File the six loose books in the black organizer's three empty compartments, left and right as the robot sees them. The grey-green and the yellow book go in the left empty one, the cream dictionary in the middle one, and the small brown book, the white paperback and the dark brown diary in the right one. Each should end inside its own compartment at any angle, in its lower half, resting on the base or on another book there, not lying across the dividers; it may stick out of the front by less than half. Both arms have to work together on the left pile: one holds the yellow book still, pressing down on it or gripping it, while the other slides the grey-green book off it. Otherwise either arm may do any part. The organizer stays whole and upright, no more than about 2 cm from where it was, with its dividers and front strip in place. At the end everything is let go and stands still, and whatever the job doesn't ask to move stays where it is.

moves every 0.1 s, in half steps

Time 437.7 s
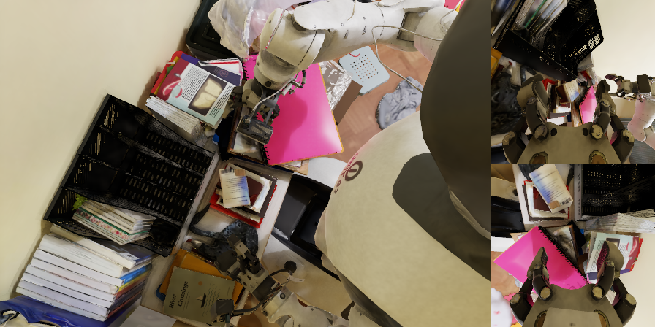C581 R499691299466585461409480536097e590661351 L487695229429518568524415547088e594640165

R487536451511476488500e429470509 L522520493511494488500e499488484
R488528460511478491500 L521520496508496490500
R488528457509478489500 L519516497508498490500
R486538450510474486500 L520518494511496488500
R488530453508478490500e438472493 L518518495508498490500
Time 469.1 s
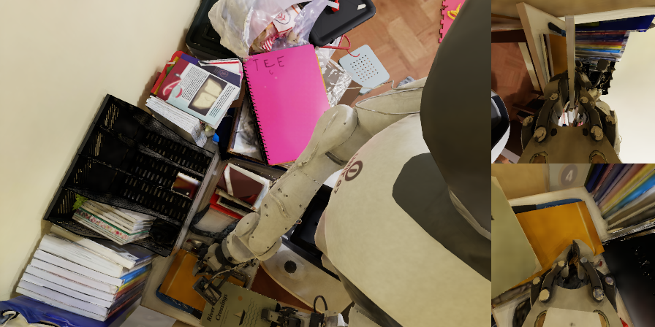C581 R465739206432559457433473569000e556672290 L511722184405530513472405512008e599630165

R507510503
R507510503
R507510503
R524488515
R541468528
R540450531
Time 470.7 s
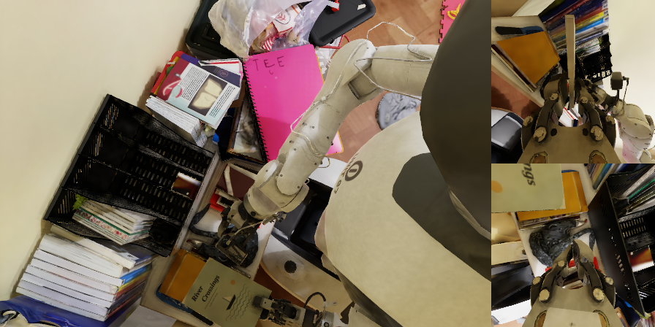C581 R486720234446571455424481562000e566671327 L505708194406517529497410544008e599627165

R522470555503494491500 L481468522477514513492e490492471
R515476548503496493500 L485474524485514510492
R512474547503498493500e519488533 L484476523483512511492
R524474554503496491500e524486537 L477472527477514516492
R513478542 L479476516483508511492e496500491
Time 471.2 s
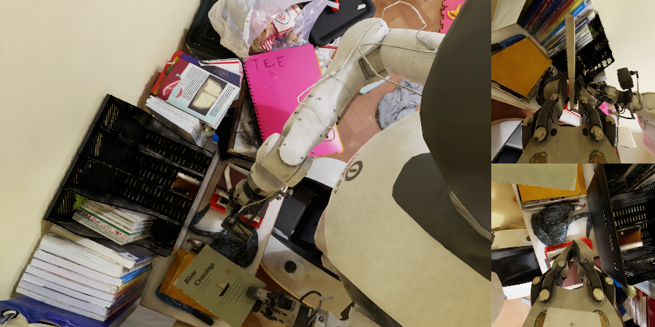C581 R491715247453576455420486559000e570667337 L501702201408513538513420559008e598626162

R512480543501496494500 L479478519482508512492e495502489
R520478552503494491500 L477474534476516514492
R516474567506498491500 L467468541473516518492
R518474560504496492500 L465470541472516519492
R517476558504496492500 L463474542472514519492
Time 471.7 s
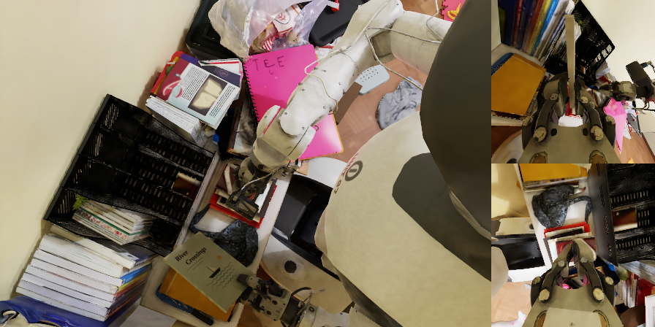C581 R497710258461581455417491555000e574662345 L495696209412512547530436571008e597627161

R516480559504498492500 L464476543470512520492
R512482554506498494500e522486522 L462476544470512520492
R511484553506498494500e519488518 L462478547472512519492
R511484545503498493500 L458478549472512519492
R509486547503498493500 L458476552471512517492
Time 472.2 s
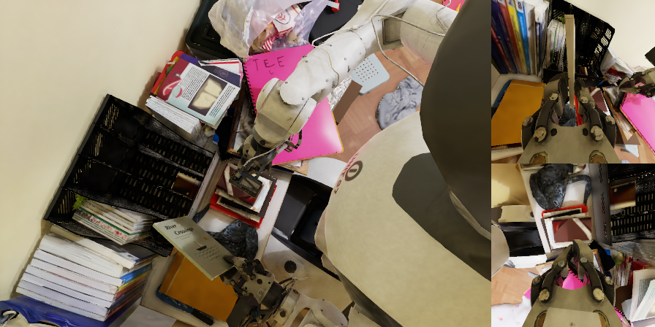C581 R502706273470585458415495552000e579657351 L486692222417513555549468581008e595635162

R507486543504498495500 L456478553471508514492
R507488539504498495500 L454478557473506513492
R504492524 L466482539482504509492
R502494521503500498500 L463484539485496503492
R504494521 L455494547477492498492
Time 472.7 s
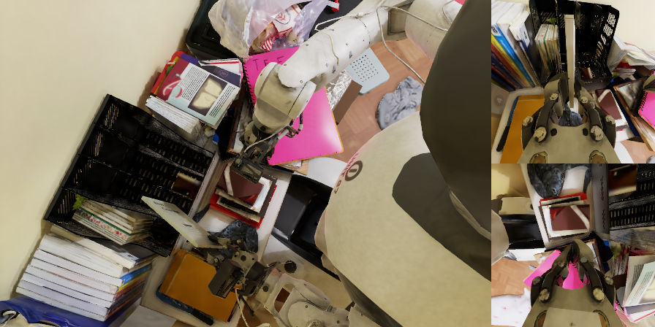C581 R504705280474588460414497551000e581653354 L477690234418522553553491585008e592644166

R503492522502500499500 L455484552483492499492e475556524
R503492522502500496500 L451490549485490496492e463564524
R504492521 L448502552482490488492
R501494519502500499500 L454496543488492489492
R502494518502498499500e501480512 L452498539488492486492
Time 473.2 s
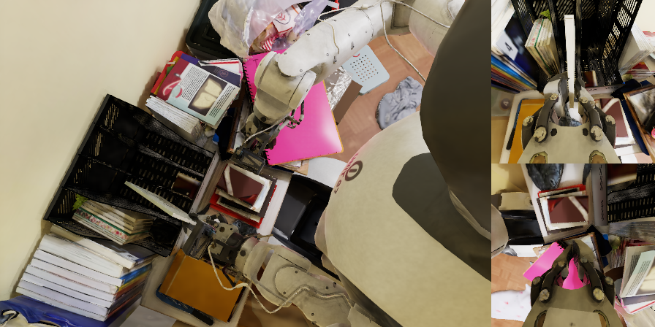C581 R505703285476589461414499550000e583651356 L466692244418538542546502589008e583660176

R502494518503498498500e499478513 L445512539484492477492e420582549
R501496516 L457502533493494486492e426564523
R502498511 L454498536491496487492
R503498512501500497500 L451520535483494475492
R504498509 L458502531491496487492e422544538
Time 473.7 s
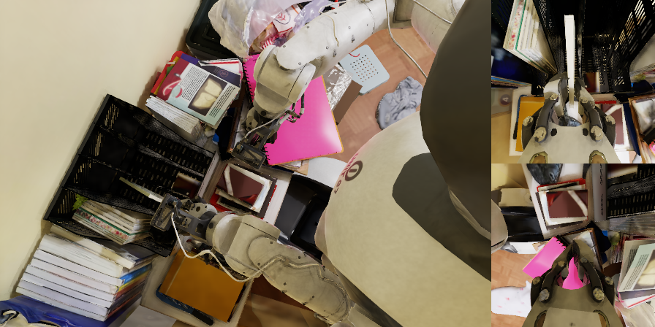C581 R506703289478590462413500550000e583648358 L456696252425559531542505591008e566675189

R500496507 L465508523492496488492e421534519
R500496507e498484508 L472526519488496482492
R499496506e496482508 L470522523489496483492
R501498504 L477520513491498487492e443514523
L487520509493498490492e453510505
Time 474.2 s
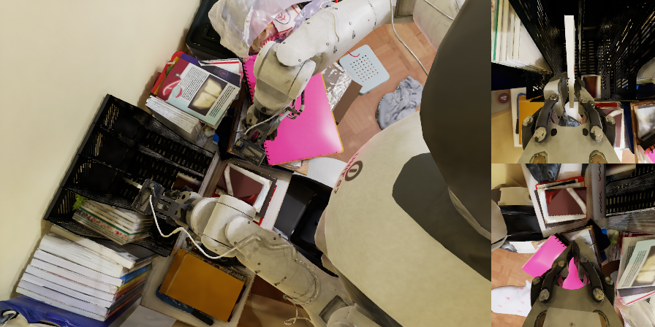C581 R506702290478590462413500550000e583646359 L450703256434571524541507591008e551680195

L491518504494498492492
L494514506496500493492
L493514504496498493492
R500500500 L495514503496498493492
R501500502502498499500e493488504 L495512503498498494492
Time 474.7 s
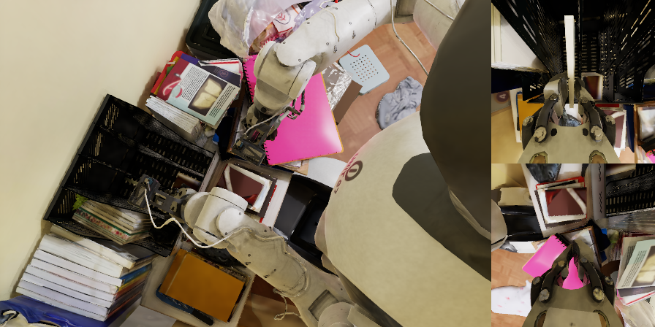C581 R506702290478590462413500550000e583645359 L449707257438576520541509591008e546681197

Re493486504 L494512502498498494492e479502502
L494508502e481502501
L496502501
hold
hold
hold
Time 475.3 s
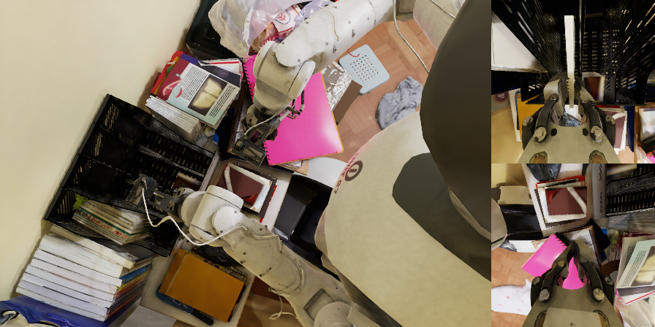C581 R506702290479590463413500549000e583644360 L449708257440578519540509591008e544681197

L498498501500500500520
L498498501500500500520
L500500500499500498516
hold
hold
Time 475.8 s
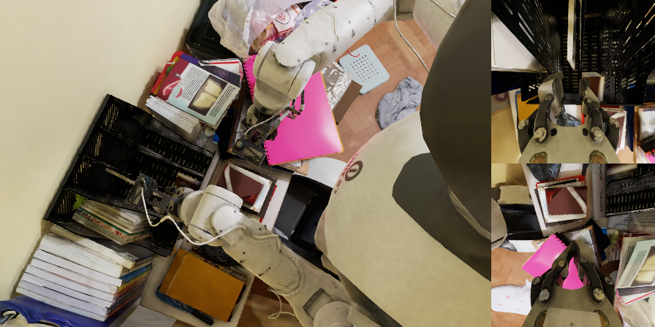C581 R506702290479590463413500549000e583644360 L449708257440578519540509591027e543681198

hold
hold
hold
hold
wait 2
L523486487514500510540
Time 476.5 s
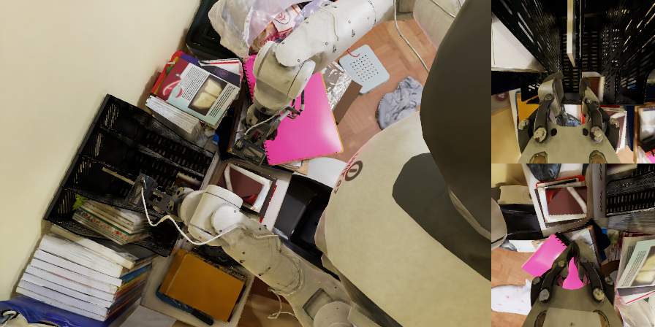C581 R506702290479590463413500549000e583644360 L449707257439577520540508591033e545681196

L544472476528502517540
L539486476517500508540
L539488469517498508540
L548476468528498513540
L540490466517498508527
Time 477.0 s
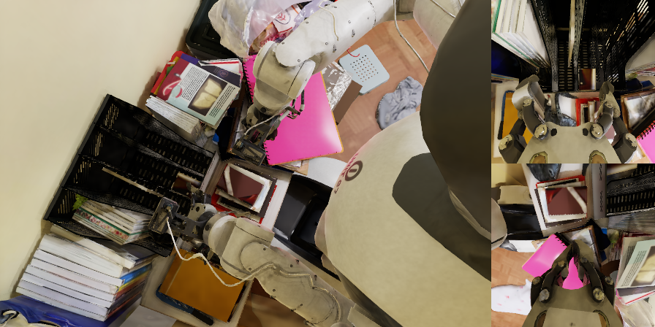C581 R506702290479590463413500549000e583644360 L459702252431563536541493591104e563675182

L537502458517490501512
L543500452527484501500
L534506458516488499500e555456461
L534518453514484493500e548458471
L535516448523478492500
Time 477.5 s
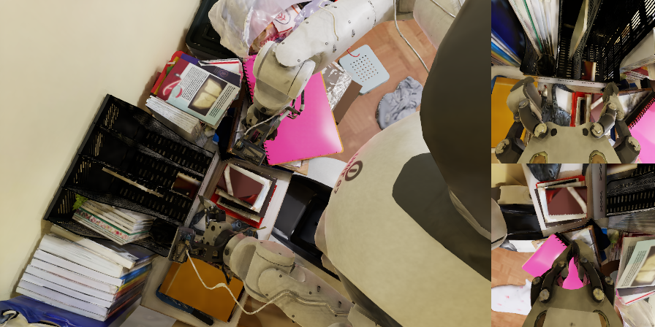C581 R506702290479590463413500549000e583644360 L467702242427557539529474592111e577665173

L540526435523472487500
L539526433521472488500
L540526435523472487500e547438481
L540528435523472487500e539440476
L540528435521474488500
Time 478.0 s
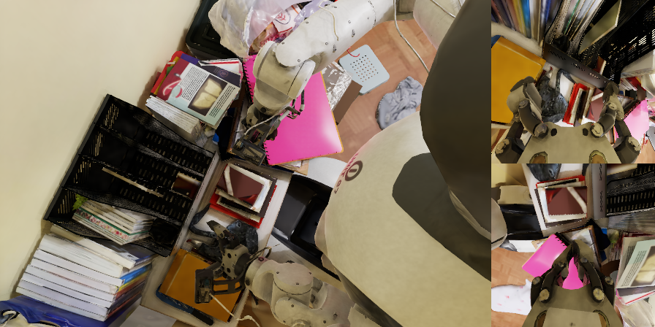C581 R506702290479590463413500549000e583644360 L477708228424556534503451587111e591649170

L542530436521474488500
L540530435520474487500
L540530435522472486500e517450479
L539530436521472488500e510456472
Re500500500 L526522463510486493500e500476471
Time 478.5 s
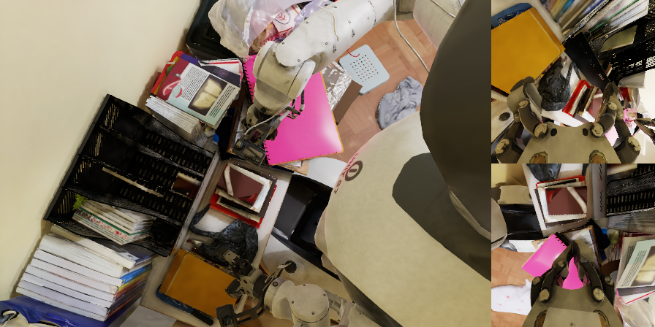C581 R506702290479590463413500549000e583644360 L486714214423557528479436573111e597638169

L524522464512484492500
L530528458519478489500
L538540446520472487500
L537540447519470489500e501480487
L536542450519470489500e497486478
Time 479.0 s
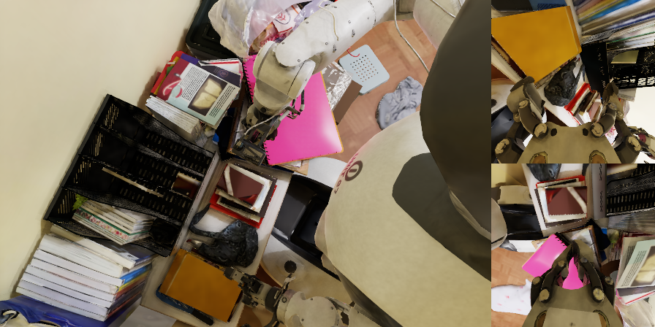C581 R506702290479590463413500549000e583644360 L493722203422559521459426553111e599633168

L538548460518474488500
L537550461518472488500
L534552461518470488500e498506497
L530552463519468489500e491510487
L530552470519470489500
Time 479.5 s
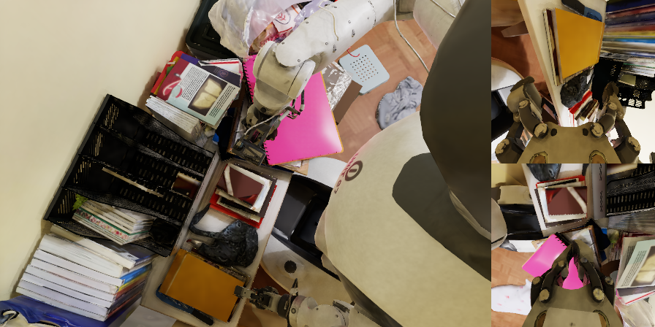C581 R506702290479590463413500549000e583644360 L501733194423563512442424528111e598633167

L530556470519472489500
L509562477513478491500
L489566488508486494500e470552484
L481560496508490497500e464554478
L473540503
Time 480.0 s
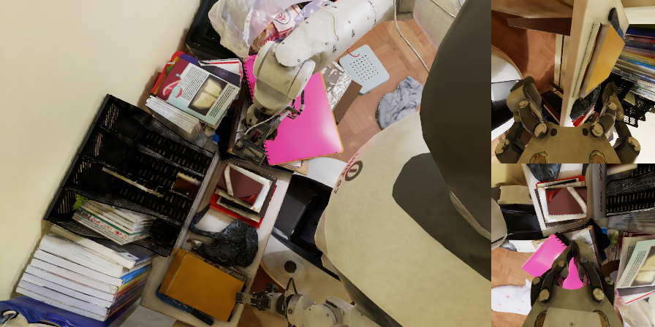C581 R506702290479590463413500549000e583644360 L502748190426567507433426508111e594643167

L465520509
L463510506
L472510504
L479508502e482516488
L483506499e484512487
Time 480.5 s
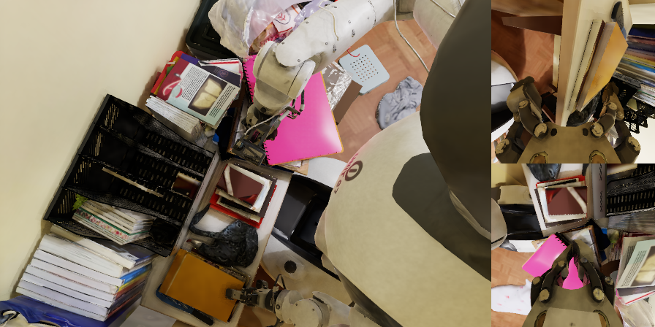C581 R506702290479590463413500549000e583644360 L495752192426567507433426507111e589649167

L486506504
L486506504
L486506504
L487506502
L492504498
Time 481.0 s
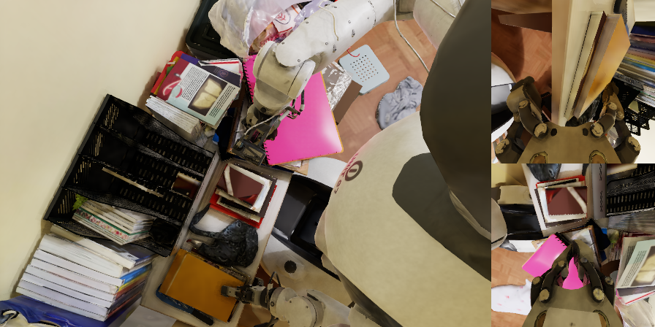C581 R506702290479590463413500549000e583644360 L492753193426567507433426507111e587652166

L497500495
L499500496
L499500496
L499500496
L499500496
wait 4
L494508502
